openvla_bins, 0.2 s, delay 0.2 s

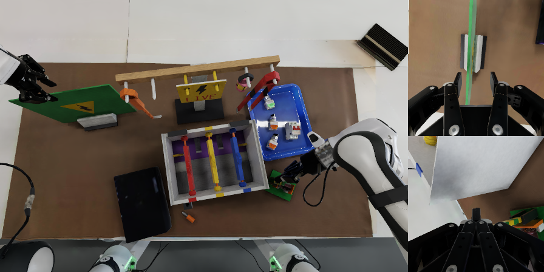R 278 164 697, -61 55 57, 48 -32 82, 0. L -476 -139 583, 6 21 98, 24 95 -21, 48. Camera 866, 2 -15 -99

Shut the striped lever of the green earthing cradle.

143 136 134 127 129 127 1 127 128 132 126 128 130 138
